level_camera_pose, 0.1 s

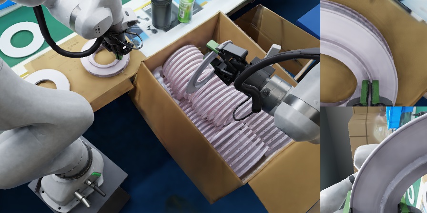R 136 545 418, -73 0 69, 0 100 1, 49. L -165 818 604, -1 100 1, 96 1 -28, 7. Camera 863, 0 91 42, 100 0 0
R534636354427500569500600501049 L459704401499600501596501472007

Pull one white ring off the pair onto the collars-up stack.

R534636354427500569500600501009 L459706402500600500596500472024
